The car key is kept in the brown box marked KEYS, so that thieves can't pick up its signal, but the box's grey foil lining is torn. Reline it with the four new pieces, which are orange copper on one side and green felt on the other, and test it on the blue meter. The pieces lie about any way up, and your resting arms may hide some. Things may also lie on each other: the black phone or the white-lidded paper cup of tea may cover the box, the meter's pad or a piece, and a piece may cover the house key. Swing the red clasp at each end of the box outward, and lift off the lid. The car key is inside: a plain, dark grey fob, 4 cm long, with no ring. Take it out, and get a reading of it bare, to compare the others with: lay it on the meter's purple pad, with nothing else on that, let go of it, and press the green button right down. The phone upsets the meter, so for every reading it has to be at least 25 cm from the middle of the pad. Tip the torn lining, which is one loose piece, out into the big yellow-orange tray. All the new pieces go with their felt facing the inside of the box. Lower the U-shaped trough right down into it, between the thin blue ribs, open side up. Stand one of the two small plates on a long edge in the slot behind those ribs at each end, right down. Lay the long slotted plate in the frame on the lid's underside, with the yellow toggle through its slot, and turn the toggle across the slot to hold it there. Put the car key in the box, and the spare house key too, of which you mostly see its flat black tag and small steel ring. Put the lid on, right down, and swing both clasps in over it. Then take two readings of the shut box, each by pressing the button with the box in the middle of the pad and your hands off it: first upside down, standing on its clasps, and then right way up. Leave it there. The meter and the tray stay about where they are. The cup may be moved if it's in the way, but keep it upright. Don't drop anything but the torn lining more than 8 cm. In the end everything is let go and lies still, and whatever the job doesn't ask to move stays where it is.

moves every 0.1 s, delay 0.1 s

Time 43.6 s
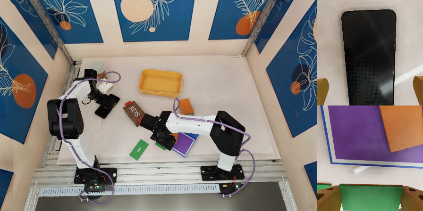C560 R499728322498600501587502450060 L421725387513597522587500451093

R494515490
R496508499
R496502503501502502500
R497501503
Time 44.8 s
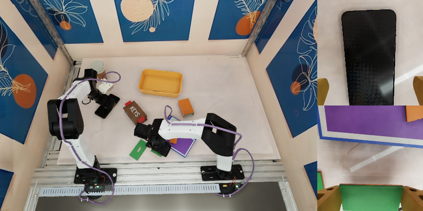C560 R497732319500600500587500451060 L421725387513597522587500451093

R502501500
R502501500
R502501499
R502501499
R502501500
R503505500
R502509500501499499500
R502511500
R500511501
R499510502
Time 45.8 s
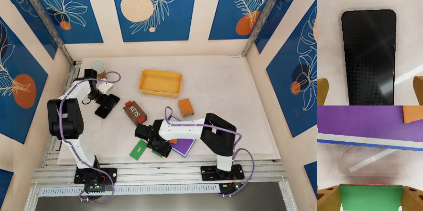C560 R498734319500600500587500451060 L421725387513597522587500451093

R499510502
R499510502
R499508502
R499506502
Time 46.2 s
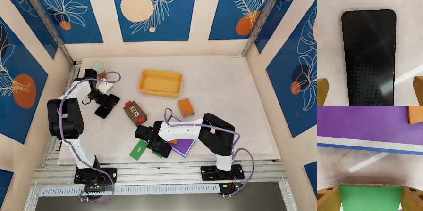C560 R498736319500600500587500451060 L421725387513597522587500451093

R499504502
R500503502502499499517
R501503502502499499517
R501503502502499499511
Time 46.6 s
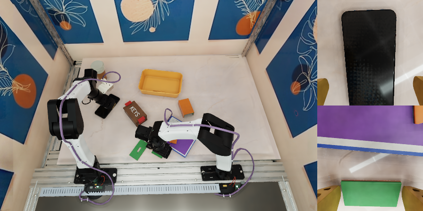C560 R497737319500600500587500451070 L421725387513597522587500451093

R501502501
hold
hold
hold
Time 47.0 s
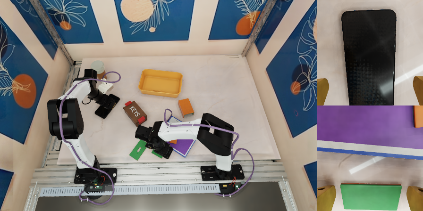C560 R497737320500600501587500451076 L421725387513597522587500451093

hold
hold
hold
hold
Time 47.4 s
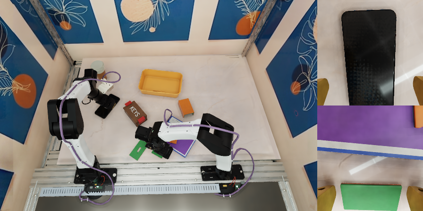C560 R497737319500600502587500451076 L421725387513597522587500451093

hold
R508486497498500497500
R515472495498500494500
R516458505503494496500
R512444517509487499500
R524439536518476499494
R540440552524468496494
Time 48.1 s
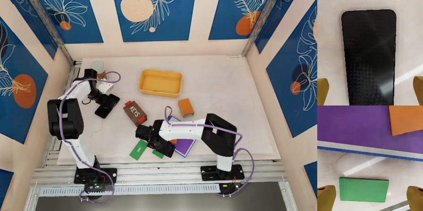C560 R501731321504600505591498458075 L421725387513597522587500451093

R537469556524478501488
R528499553521490506488
R525524530511496503490
R522529514505498500495
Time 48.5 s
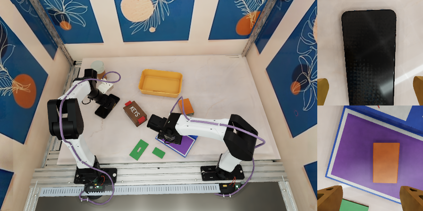C560 R514727334503597525597503475058 L421725387513597522587500451093

R510513508504499502500
R500499509504500504500
R493491511505500505500
R494490511504500505500
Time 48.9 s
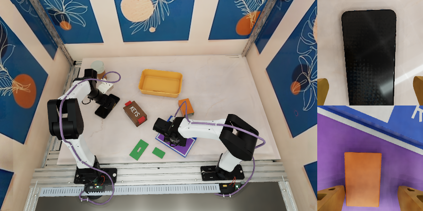C560 R518733334505597524597501477056 L421725387513597522587500451093

R496490510504501504500
R496490509503501504500
R497491508503501504500
R496491506503500504500
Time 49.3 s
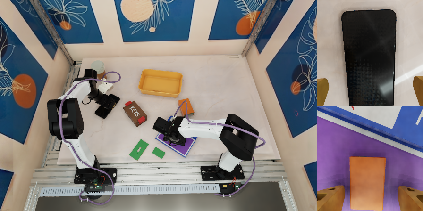C560 R518733335504597526597502477056 L421725387513597522587500451093

R496492504502500503500
R497496502
R499499501
hold
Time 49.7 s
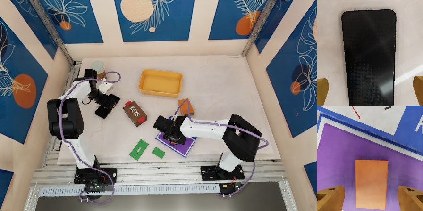C560 R517731336501596528597505477056 L421725387513597522587500451093

hold
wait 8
R500505499498500497500
R501509499496500494500
R501512499496500494500
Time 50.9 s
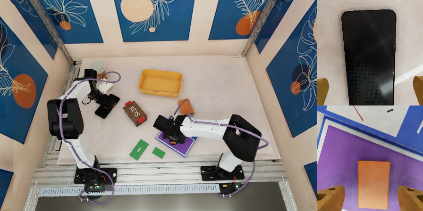C560 R515730337500596528597507477056 L421725387513597522587500451093

R505515497496500494500
R509515495496500494500
R508513494497500495500
R508513494497500495500
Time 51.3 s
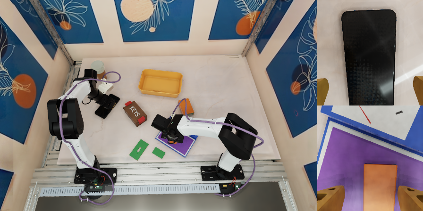C560 R515731338502596527597505476056 L421725387513597522587500451093

R508512494497500495500
R508512494497500496494
R508512494497500496494
R508512494497500496488
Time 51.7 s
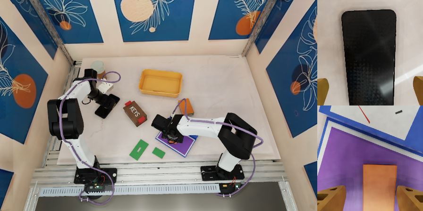C560 R515732338502596527597504476051 L421725387513597522587500451093

R507511494497500496488
R506508495498500497488
R504505497499500498488
R503504497499500499488
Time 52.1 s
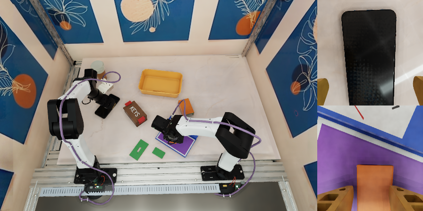C560 R517734337505596526597501476033 L421725387513597522587500451093

R502503497498500499488
R501503497498500500492
R501503496
R501503496
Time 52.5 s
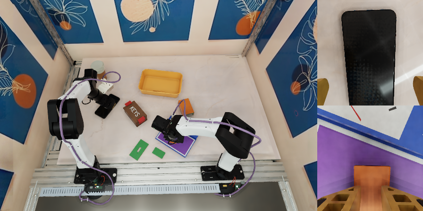C560 R517734337506596526597501476022 L421725387513597522587500451093

R501503497
R501503497
R505488495498500499500
R510473494497500497500
R518462499497498497500
R525452506498496498500
R527446517501496502500
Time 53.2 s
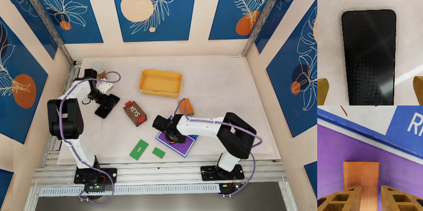C560 R521731336509597522597496477021 L421725387513597522587500451093

R529447522502495503500
R531456523502494502500
R532464523502494502500
R522471516503494502500
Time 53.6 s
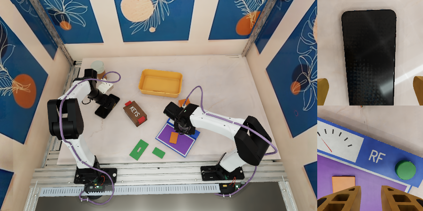C560 R531721343508597522597498476021 L421725387513597522587500451093

R522476518504494503500
R524479521504494503500
R521482519504495503500
R523487521505495502500
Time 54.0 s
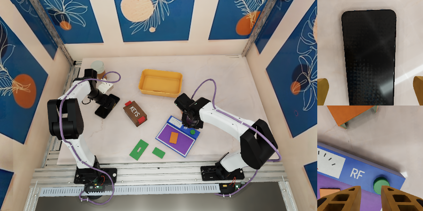C560 R540718349507597522597498477021 L421725387513597522587500451093

R524491523506495503500
R519491522507495504500
R522495522507499503500
R522499520507500503500
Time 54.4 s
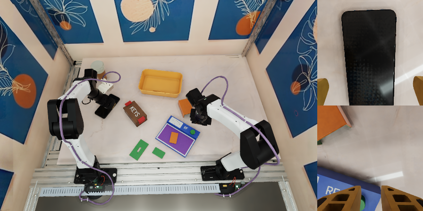C560 R550720353508598519597496477021 L421725387513597522587500451093

R520500518506501503500
R519503520507500502500
R513503522508498502500
R511505523507497502500
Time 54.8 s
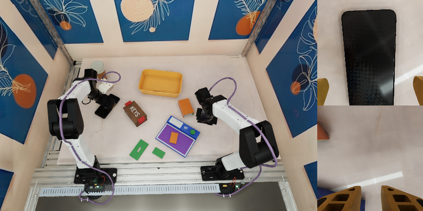C560 R558724356508598518596497473021 L421725387513597522587500451093

R509504522506497502500
R505504520506497502500
R502503517507497502500
R500502515506498502500
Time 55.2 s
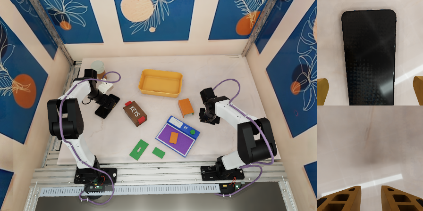C560 R562729358508598519596498474021 L421725387513597522587500451093

R500501515506498501500
R500499516506499501500
R501500515506499501500
R501500514506499501500
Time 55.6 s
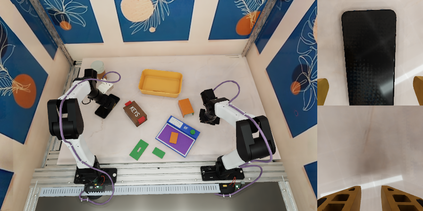C560 R563732359507598519597498475021 L421725387513597522587500451093

R501498513506499501500
R499495513506499501500
R498492513506499501500
R498492512505499501500
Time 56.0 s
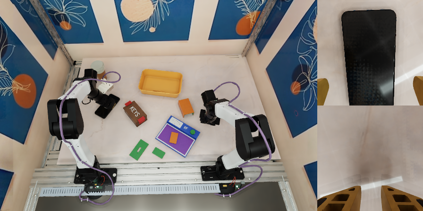C560 R563734360507598520597498475021 L421725387513597522587500451093

R499492511505499501500
R499492511505500501500
R499492511505500501500
R499493509504500501500
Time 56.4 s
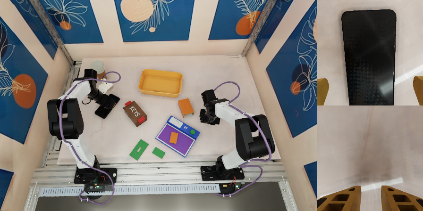C560 R563734360507598521597499475021 L421725387513597522587500451093

R499493508503500501500
R499493506
R498494506
R498494505
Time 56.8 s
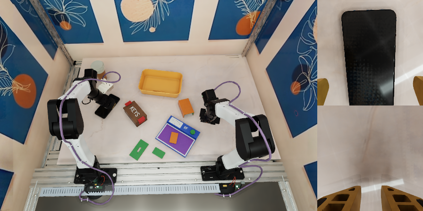C560 R563733362506597522597499475021 L421725387513597522587500451093

R499496503
R499498501
hold
hold
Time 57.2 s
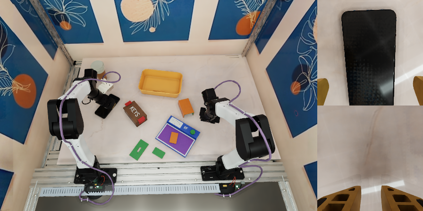C560 R563732363506597524597500475021 L421725387513597522587500451093

R493488490499502499500
R486477480498504499500
R478468475498505499507
R475467470497505498507
R476474468495506496512
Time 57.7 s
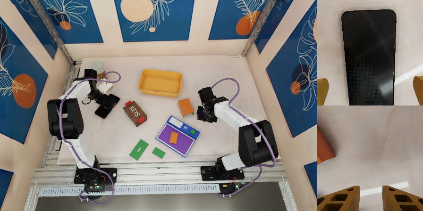C560 R556724361503596527597504476026 L421725387513597522587500451093

R478479467494507495508
R478484468495508494514
R478486469497508495511
R488491476498508494506
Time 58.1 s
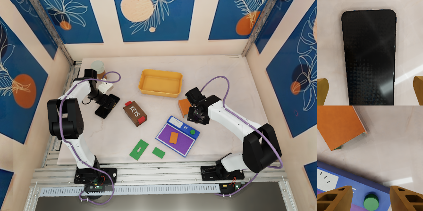C560 R543716354501597526597505476042 L421725387513597522587500451093

R488494478498507495511
R484495479499507495510
R485497481499505495505
R483503480499505494500
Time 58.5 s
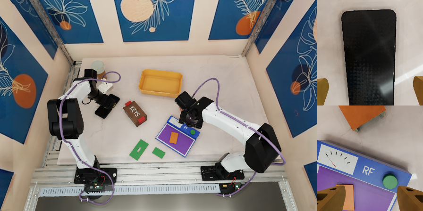C560 R532712347499596527596508475055 L421725387513597522587500451093

R482511478498505493500
R487513481498504492500
R486517481498502492500
R485519483499500491500
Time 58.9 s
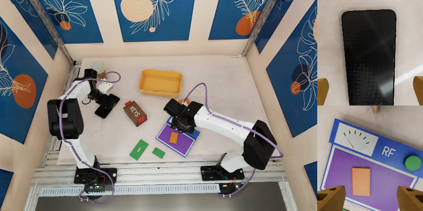C560 R525713342499597526597508475055 L421725387513597522587500451093

R487518485499499491500
R489523489500501494500
R493523495502503496500
R493525496503503497500
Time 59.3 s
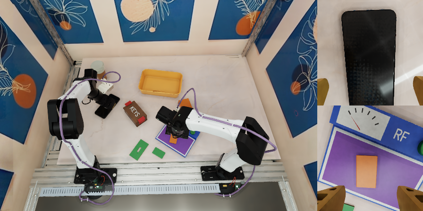C560 R519718337501597523597504478055 L421725387513597522587500451093

R497527496502502495500
R503529497502502495500
R507527499502502495500
R509525499503502495500
